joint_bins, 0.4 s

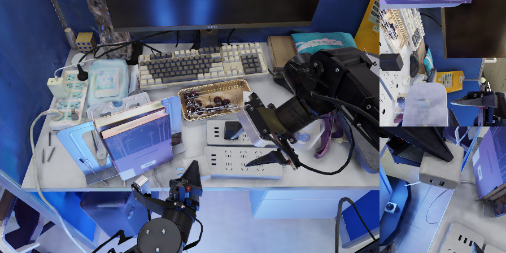R joints 0 91 84 -84 -46 -104, 276 -165 218, -6 73 -68, 97 20 13, 66. L joints -69 96 40 55 -42 -87, 260 -62 197, 88 -47 -7, 4 -7 100, 28. Camera 12 -10 718, 56 -10 -82, -19 -98 -1

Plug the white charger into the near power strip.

124 114 105 140 106 153 206 125 152 124 176 128 119 0
